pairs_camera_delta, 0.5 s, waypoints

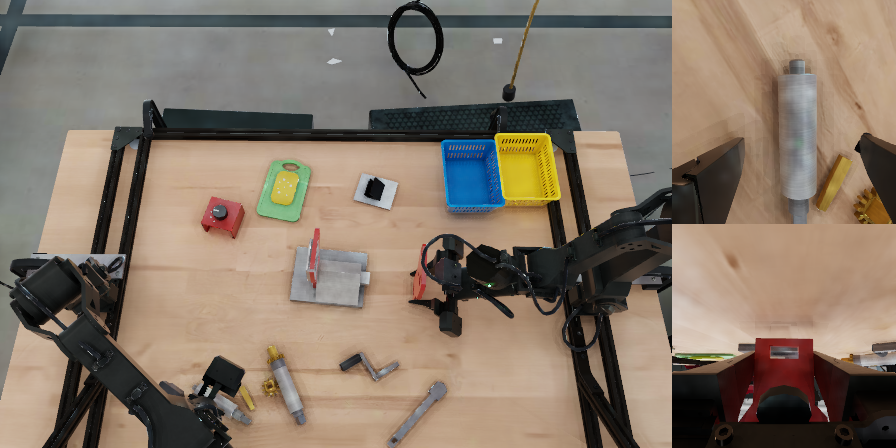R 150 121 1036, -80 15 57, -11 91 -40, 50. L -214 306 944, -6 10 99, 48 -87 11, 64. Camera 1028, -1 -41 -91

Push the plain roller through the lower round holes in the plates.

R: position x=+0 y=+0 z=+0 grip=-42 | L: position x=+5 y=-12 z=-1 rotation rx=-12.5 ry=-6.8 rz=+3.5 grip=+1
